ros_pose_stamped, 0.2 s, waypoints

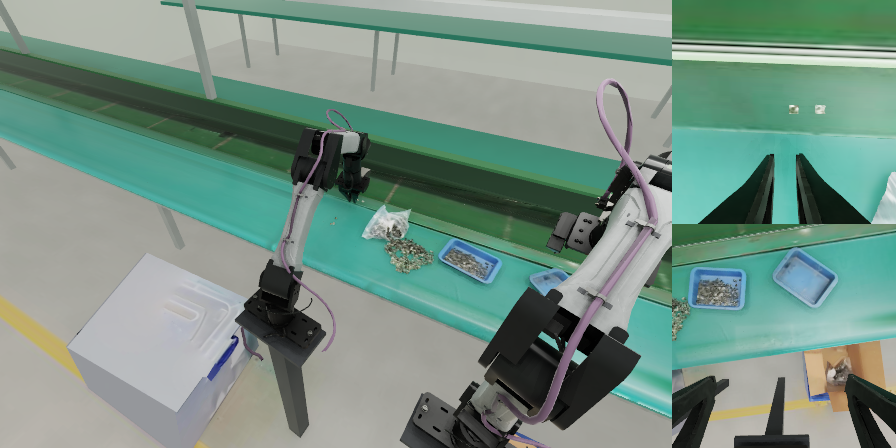R 271 -275 307, 48 1 -88, -2 -100 -2, 90. L 488 334 36, 15 4 -99, 17 -99 -1, 15. Camera -301 -134 736, 62 42 -67, 57 -82 0
right_pose: {position: {x: 0.2713, y: -0.2753, z: 0.3068}, orientation: {x: -0.969, y: 0.012, z: -0.245, w: 0.009}}
right_gripper: {position: 0.0896}
left_pose: {position: {x: 0.4877, y: 0.3340, z: 0.0359}, orientation: {x: -0.994, y: -0.083, z: -0.076, w: 0.012}}
left_gripper: {position: 0.0149}

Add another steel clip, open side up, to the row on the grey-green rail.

right_pose: {position: {x: 0.2713, y: -0.2753, z: 0.3069}, orientation: {x: -0.969, y: 0.012, z: -0.245, w: 0.009}}
left_pose: {position: {x: 0.4271, y: 0.3446, z: 0.0489}, orientation: {x: -0.987, y: -0.159, z: -0.021, w: 0.001}}
left_gripper: {position: 0.0144}
